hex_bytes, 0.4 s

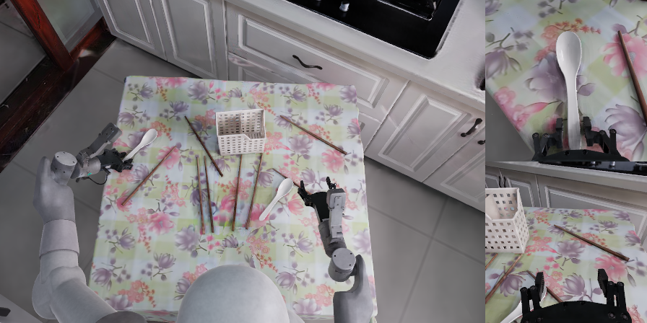R 220 1123 412, -14 27 95, 99 0 15, 70. L -379 1228 540, 44 76 48, 74 0 -68, 27. Camera 1243, 0 92 40, 100 -1 0

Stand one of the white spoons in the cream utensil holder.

8008008008008008005067FB80280D7F87FA7F9FFF
